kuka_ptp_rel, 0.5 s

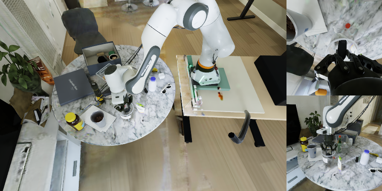R joints 15 38 15 -103 3 137 -114, 537 336 118, -15 13 -98, -65 -76 0, 39. Camera 397 767 967, 3 -54 -84, -100 -6 0

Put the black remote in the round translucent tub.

PTP_REL {A1 0.36, A2 -0.19, A3 -0.32, A4 -0.15, A5 0.03, A6 -0.15, A7 0.61}
GRIP(51.2)
